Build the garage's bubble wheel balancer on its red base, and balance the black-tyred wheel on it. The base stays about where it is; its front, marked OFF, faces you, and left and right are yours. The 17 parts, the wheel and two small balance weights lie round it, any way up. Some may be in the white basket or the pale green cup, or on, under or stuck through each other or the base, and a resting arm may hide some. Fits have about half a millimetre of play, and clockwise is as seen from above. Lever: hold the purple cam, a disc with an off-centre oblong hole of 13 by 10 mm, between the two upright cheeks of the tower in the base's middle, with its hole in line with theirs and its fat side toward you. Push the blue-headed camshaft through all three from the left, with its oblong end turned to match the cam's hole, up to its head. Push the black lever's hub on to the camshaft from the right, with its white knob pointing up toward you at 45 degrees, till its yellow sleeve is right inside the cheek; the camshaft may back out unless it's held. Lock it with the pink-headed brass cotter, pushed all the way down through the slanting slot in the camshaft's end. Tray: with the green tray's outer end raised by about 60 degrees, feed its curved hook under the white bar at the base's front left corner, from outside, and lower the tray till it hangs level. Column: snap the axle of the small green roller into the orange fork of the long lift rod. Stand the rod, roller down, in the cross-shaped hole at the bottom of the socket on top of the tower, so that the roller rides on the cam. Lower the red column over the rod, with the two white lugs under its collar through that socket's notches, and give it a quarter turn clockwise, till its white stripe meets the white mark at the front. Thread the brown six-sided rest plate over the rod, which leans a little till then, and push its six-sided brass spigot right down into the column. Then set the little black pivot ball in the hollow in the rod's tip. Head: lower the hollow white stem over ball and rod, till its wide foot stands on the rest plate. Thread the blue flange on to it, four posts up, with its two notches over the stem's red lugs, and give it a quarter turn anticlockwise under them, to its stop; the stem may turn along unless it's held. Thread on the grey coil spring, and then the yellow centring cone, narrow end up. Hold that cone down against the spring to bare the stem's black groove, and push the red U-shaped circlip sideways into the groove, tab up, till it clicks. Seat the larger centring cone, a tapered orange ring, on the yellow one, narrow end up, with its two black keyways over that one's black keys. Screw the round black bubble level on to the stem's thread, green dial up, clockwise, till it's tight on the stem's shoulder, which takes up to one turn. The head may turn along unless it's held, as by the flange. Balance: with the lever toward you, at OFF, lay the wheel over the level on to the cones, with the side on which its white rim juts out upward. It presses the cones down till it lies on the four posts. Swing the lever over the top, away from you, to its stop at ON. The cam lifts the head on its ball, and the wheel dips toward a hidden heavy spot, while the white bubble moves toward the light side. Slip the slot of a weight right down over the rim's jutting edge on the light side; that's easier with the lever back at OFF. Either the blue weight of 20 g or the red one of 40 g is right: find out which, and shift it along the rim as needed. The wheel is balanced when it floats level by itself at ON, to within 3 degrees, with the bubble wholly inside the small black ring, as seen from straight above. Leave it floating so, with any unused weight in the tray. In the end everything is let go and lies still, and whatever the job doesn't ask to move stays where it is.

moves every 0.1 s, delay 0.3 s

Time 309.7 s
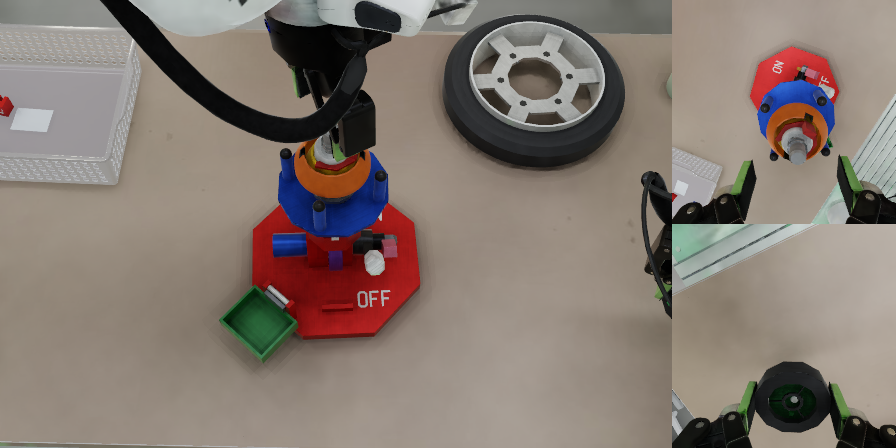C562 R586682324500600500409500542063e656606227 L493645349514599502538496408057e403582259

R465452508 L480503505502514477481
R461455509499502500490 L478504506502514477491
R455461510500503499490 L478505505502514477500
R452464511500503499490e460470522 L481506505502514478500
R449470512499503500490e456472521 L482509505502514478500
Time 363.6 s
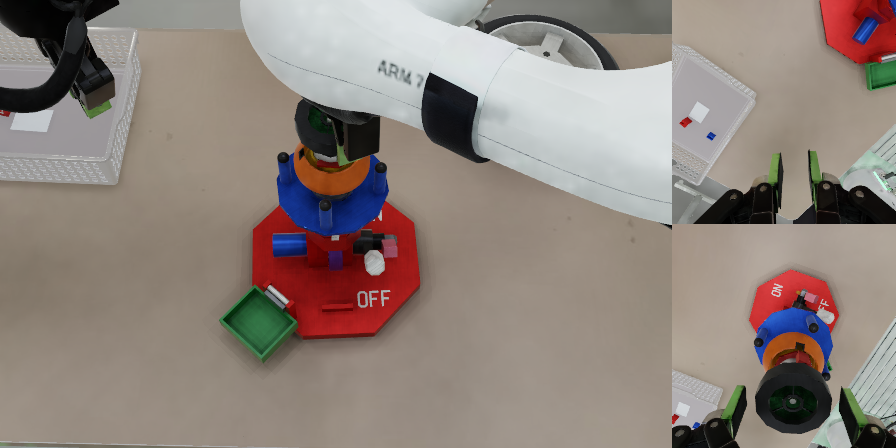C562 R496649348499600501537501407081e583583264 L440649357501600501562500421023e383582251

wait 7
R500495500
R500489500
R502477500
R504469501
R516473508
R527482515
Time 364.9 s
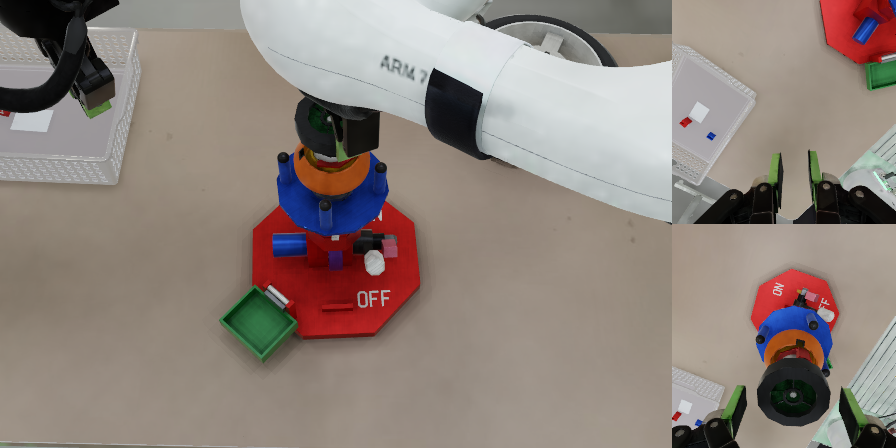C562 R496642348499600502536502407081e584583264 L440649357501600501562500421023e383582251

R536505521499503500500
R539519522499506500500
R537537522500509500500
R534542522500511501500
R532545520500511501500
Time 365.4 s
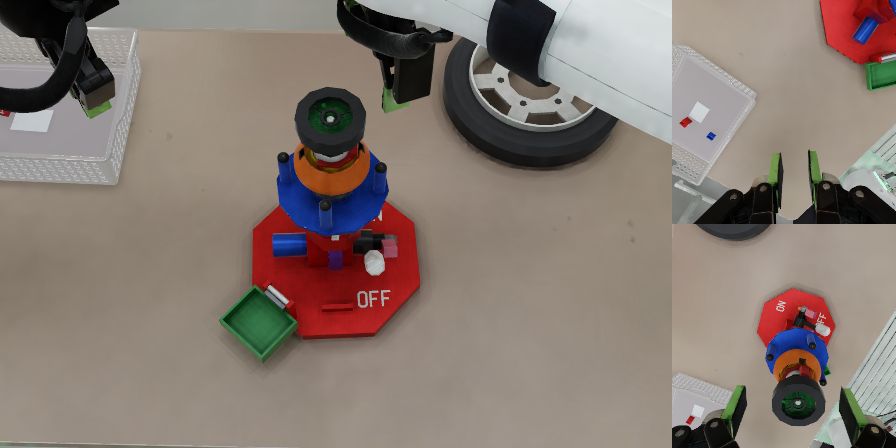C562 R512642358500600501529501404081e587582265 L440649357501600501562500421023e383582251

R533544522500511500500
R533544522501511500473
R532543522501511500473
R533544522500512501475
R533544523500512501484
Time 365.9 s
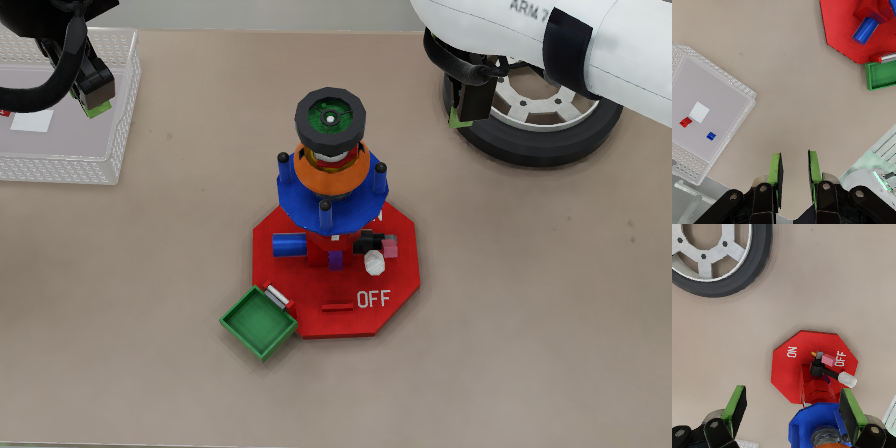C562 R530665369500600501508501400074e590582266 L440649357501600501562500421023e383582251

R532544523500511501493
R531544522500511500500
R530542522500511501500
R529541522500510501500
R520529515500507501500
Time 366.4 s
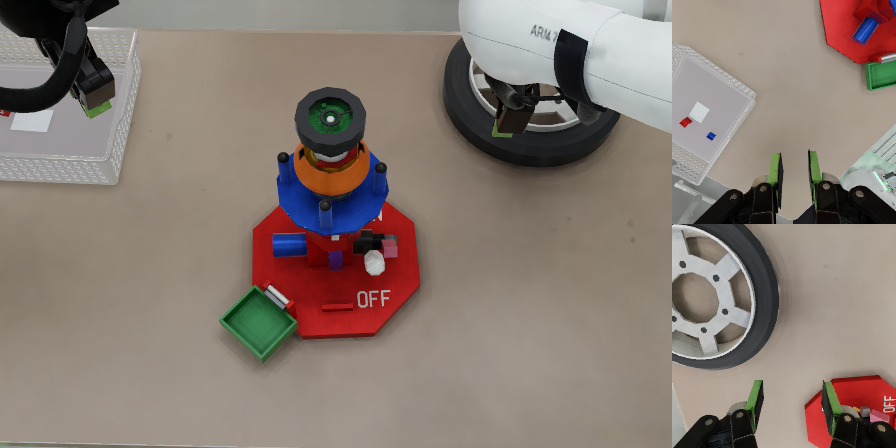C562 R548689381501600501486501401054e586584272 L440649357501600501562500421023e383582251

R512518510500504500500
R503505503
R502501502
hold
Re505499501
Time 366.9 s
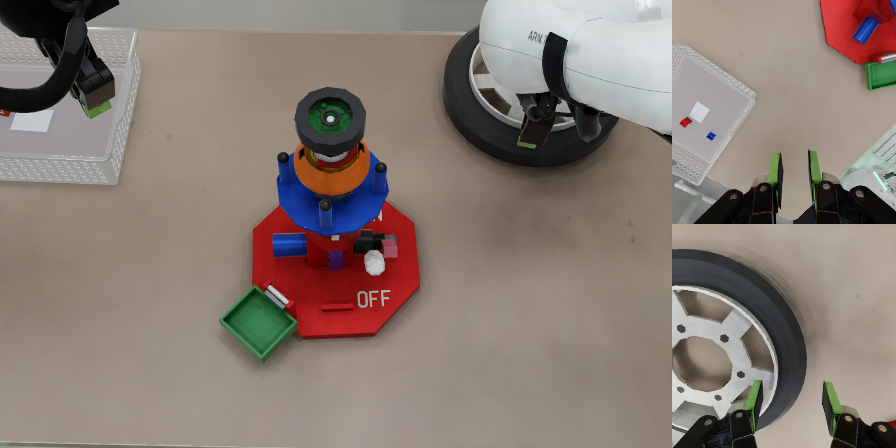C562 R556700386501600501476501403054e581587278 L440649357501600501562500421023e383582251

Re505499501
hold
hold
hold
hold
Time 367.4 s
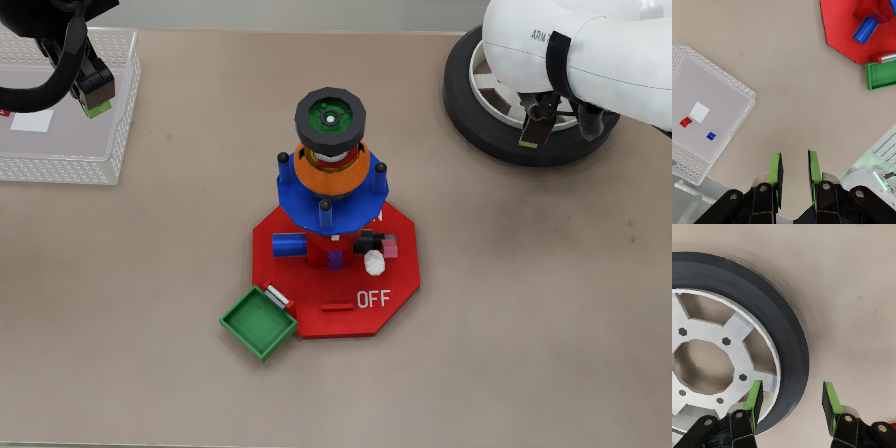C562 R556700387501600501476501403054e581588278 L440649357501600501562500421023e383582251

hold
hold
hold
hold
hold
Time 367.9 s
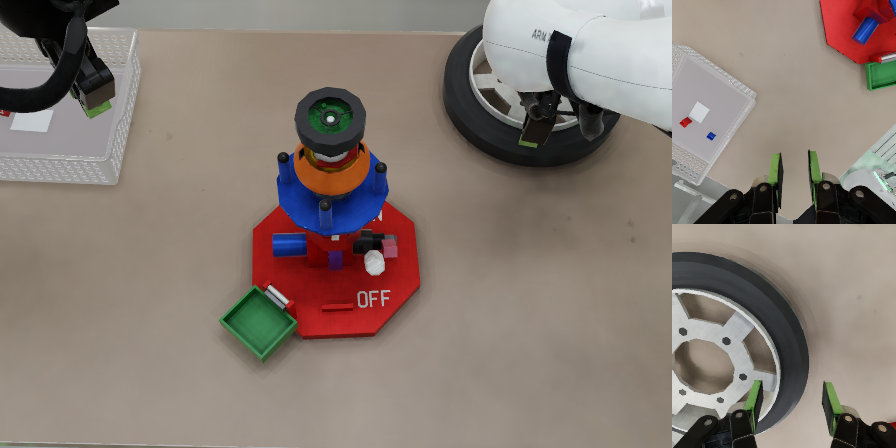C562 R556700386500600501476501403054e581587278 L440649357501600501562500421023e383582251

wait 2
R504500499500496500500
R507500499500492500500
R515500498500486500500
R519499498500480500500
R516500498499484500500
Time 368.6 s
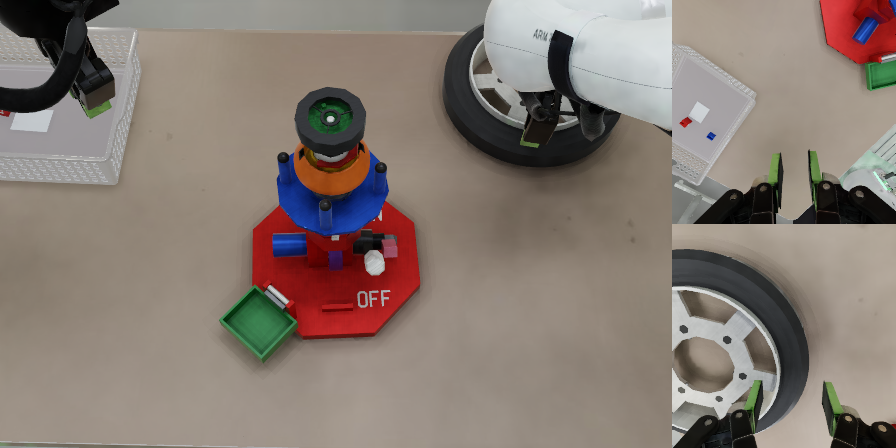C562 R558700386500600501482501402054e582587278 L440649357501600501562500421023e383582251

R510500499500489500500
R503501499500495499500
hold
hold
hold
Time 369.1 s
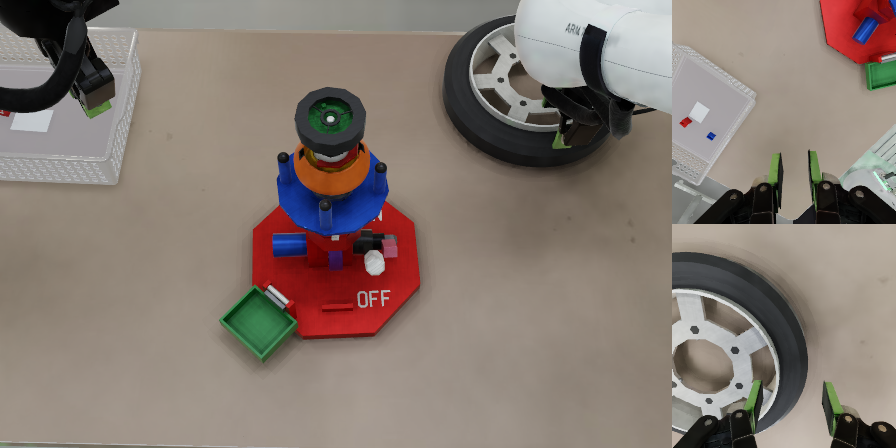C562 R564700386501600501507501400054e585586277 L440649357501600501562500421023e383582251

hold
R500503500
R500507500
R499513501
R499517501
R499518501
R500516501
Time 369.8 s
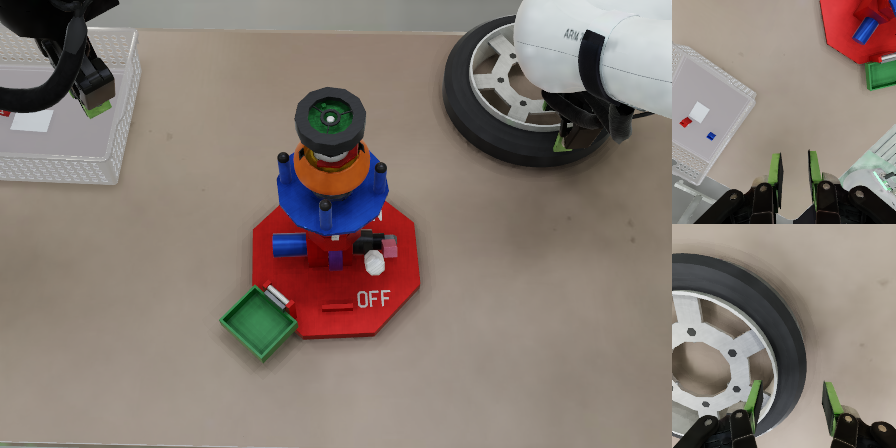C562 R564703385501600500506500400054e584587278 L440649357501600501562500421023e383582251

R500515502
R499515502
R499511502
R499507501
R500503501500499501460
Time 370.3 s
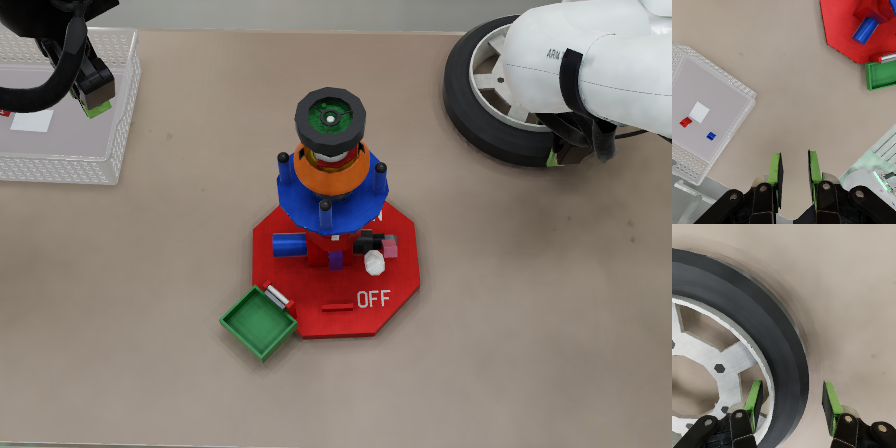C562 R564711385501600500506500400054e581589281 L440649357501600501562500421023e383582251

R500502501500499501460
R500501501500500501460
R500501501500500500460
R500501501500500500463
R500501501500500500463
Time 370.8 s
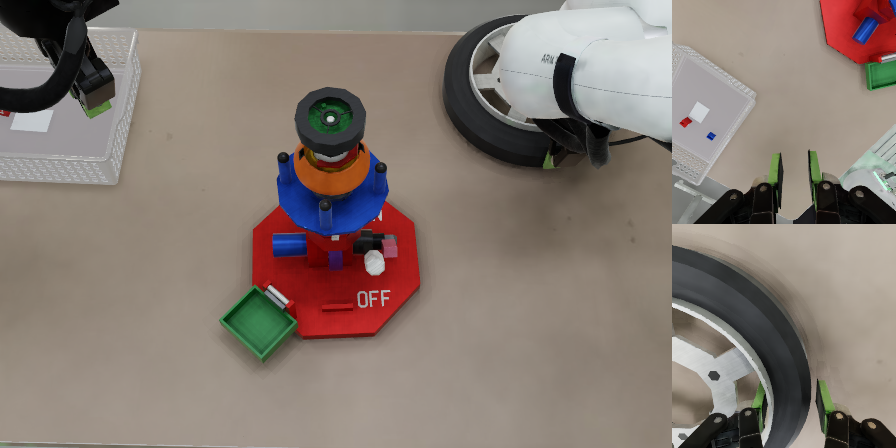C562 R564712385500600500507500400036e580589282 L440649357501600501562500421023e383582251

R500501501500500500463
hold
R500496501
R500491501
R499475500500499500490
R499459499500497500490
R498446496500494500490
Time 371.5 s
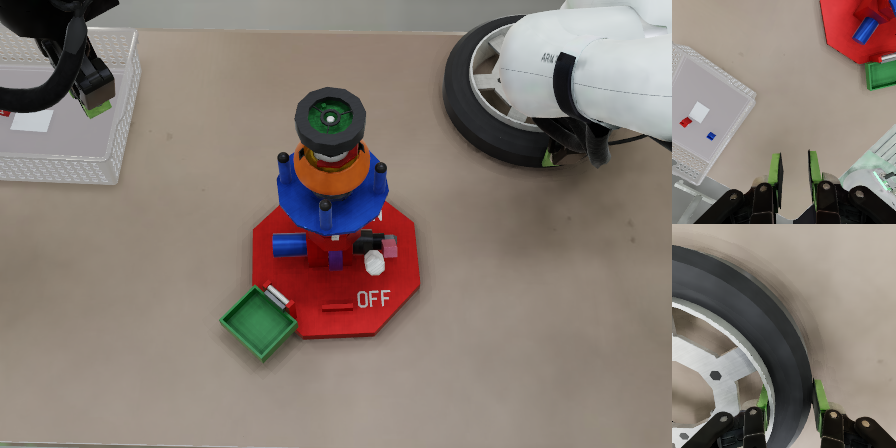C562 R564711386500600500508500400036e582588280 L440649357501600501562500421023e383582251

R498444495500491500490
R495444494501490500490
R495444493501490500490
R493444490500490499490
R492445489500490499490
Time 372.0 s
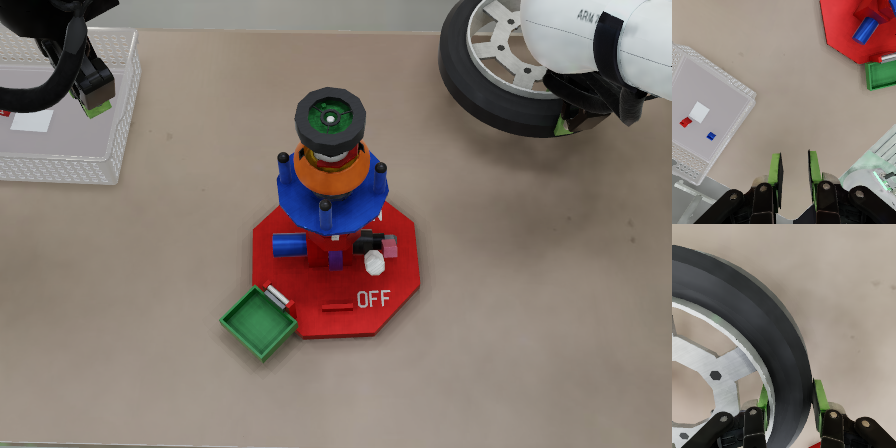C562 R562685383500600500522501402036e590584272 L440649357501600501562500421023e383582251

R489445487500490499490
R488447484500490500490
R486448481500489500490
R484450480501489500490
R480454475501490499490
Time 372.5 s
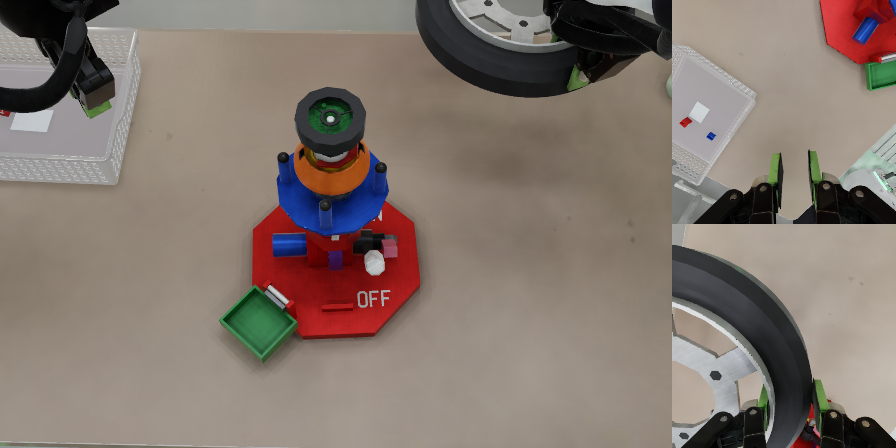C562 R555658376500600500541500409036e597581265 L440649357501600501562500421023e383582251

R478457473500490499490
R475464469500490500490
R474467468501490500490
R472475464501490500490
R470479462501490500490
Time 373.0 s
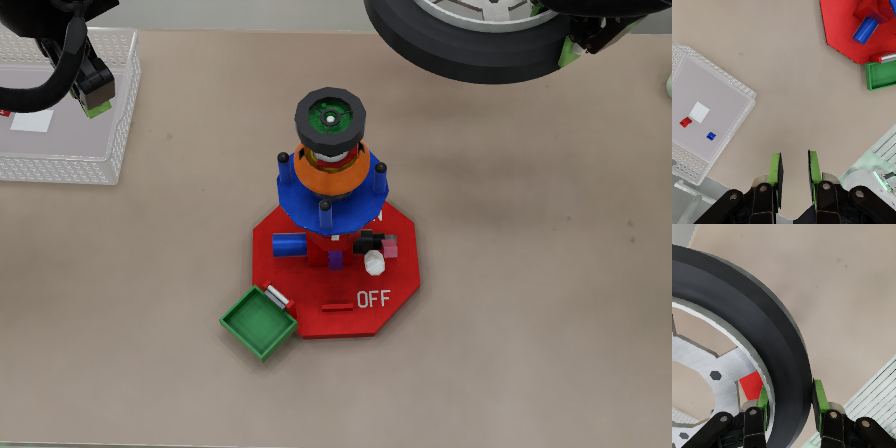C562 R542637362500600500559500419036e601580259 L440649357501600501562500421023e383582251

R468490462500490500490
R468496461501490500490e502499488
R469505463501491500490
R471509465501492501490
R481509477500494501490
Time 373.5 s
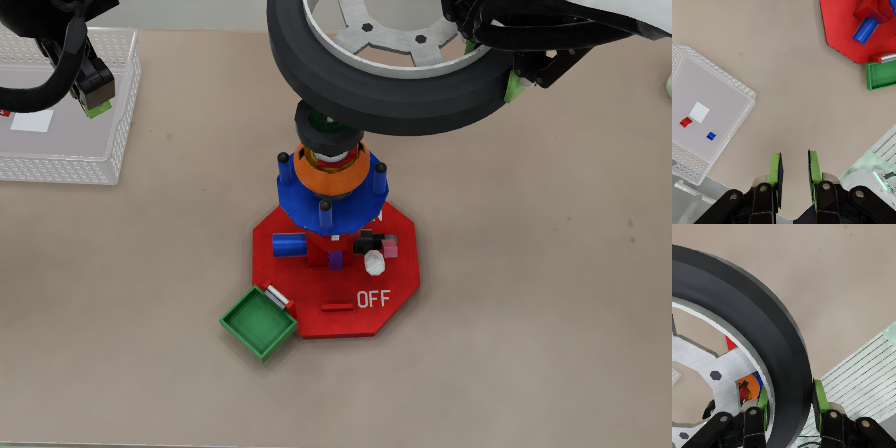C562 R524632342501600500574499433036e602580255 L440649357501600501562500421023e383582251

R489505485501496501490
R497500496
R500498498
R502496501
R502496501
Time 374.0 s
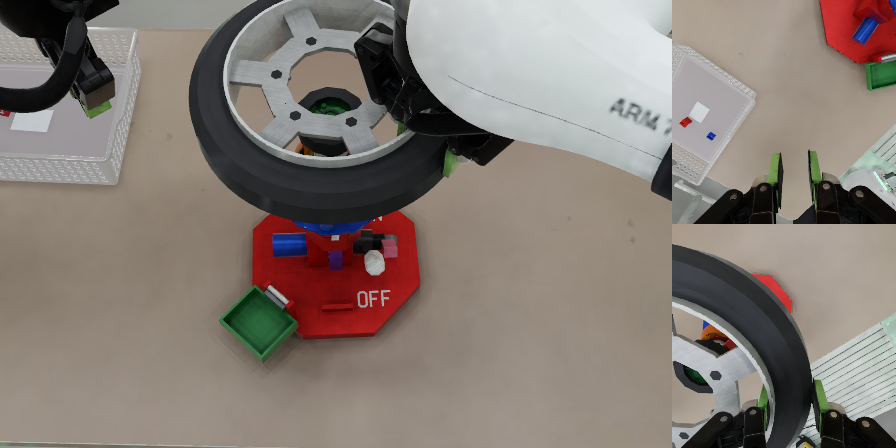C562 R516636332500600500580500440036e603580252 L440649357501600501562500421023e383582251

R502496501
R502496501
R501497501
hold
hold
hold
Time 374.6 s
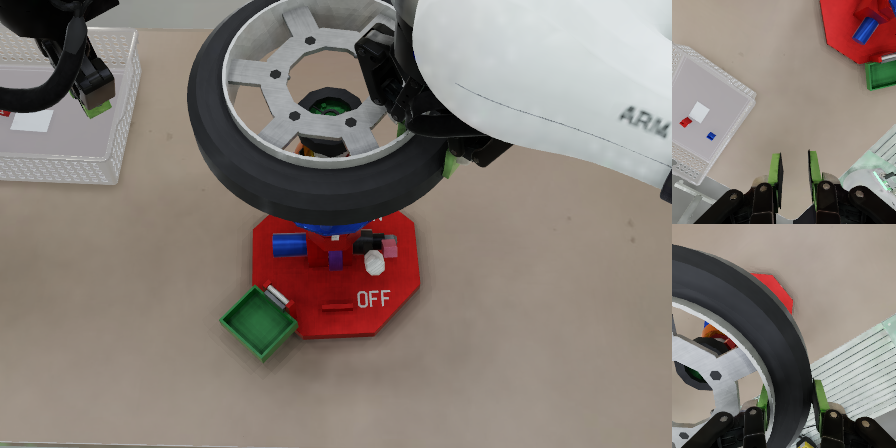C562 R516635333500600501580501439036e603580252 L440649357501600501562500421023e383582251

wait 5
R500506500
R500512500
R500518500
R500518500499500500490
R501515499
R500509499
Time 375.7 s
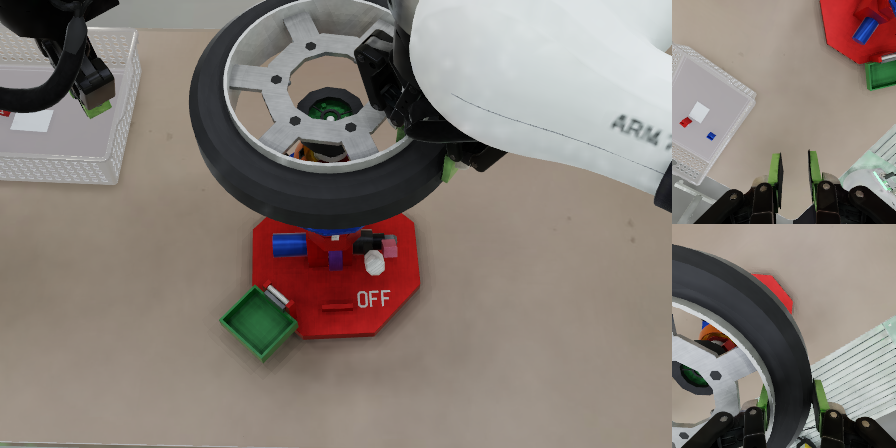C562 R516640333500600500580500439036e603580252 L440649357501600501562500421023e383582251

R499508499
R500507499
R500508499
R500508499
R500505499
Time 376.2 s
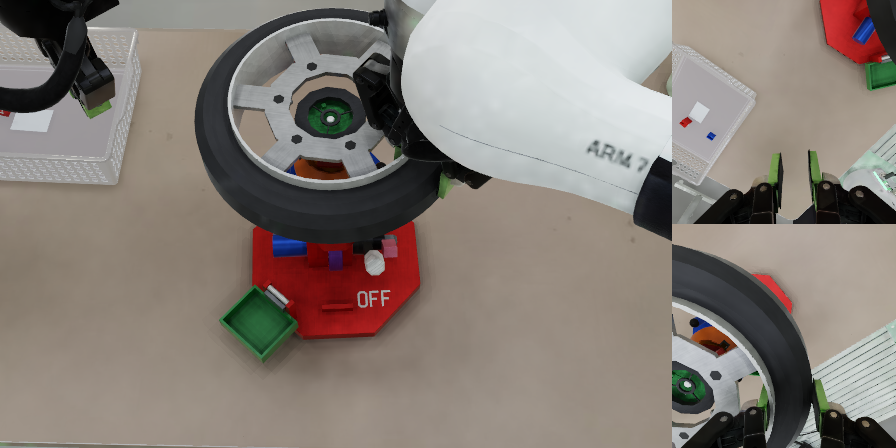C562 R516645333501600500579499439036e603580252 L440649357501600501562500421023e383582251

R500505499
R501505499
R501505499
R501502499
hold
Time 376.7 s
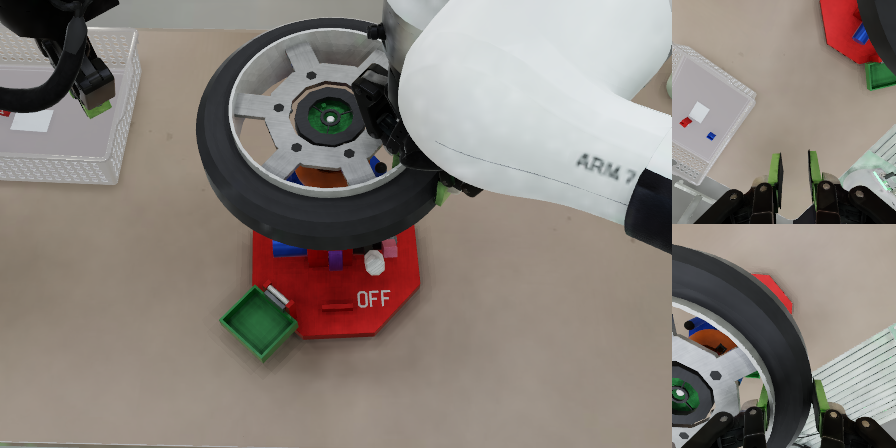C562 R516648333501600500580499439036e604580252 L440649357501600501562500421023e383582251

hold
hold
hold
hold
hold
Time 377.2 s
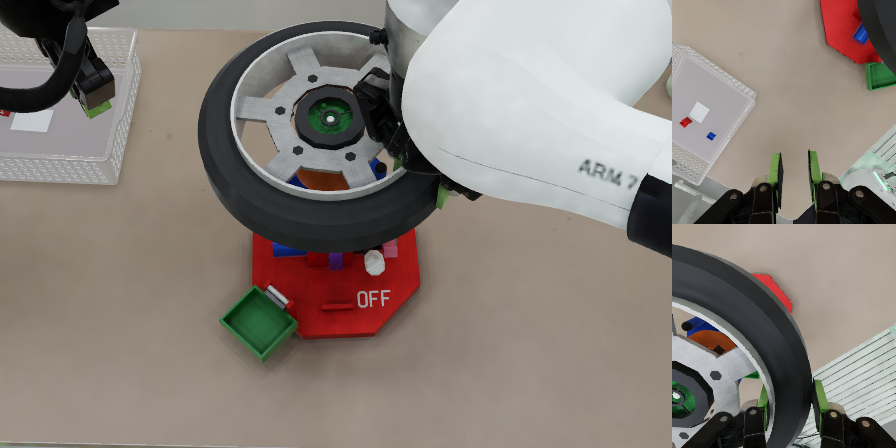C562 R516648333500600500580499439036e604580252 L440649357501600501562500421023e383582251

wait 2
R500505500
R500510500
R500518500
R499522500
R499523501
R500522501
R500515501
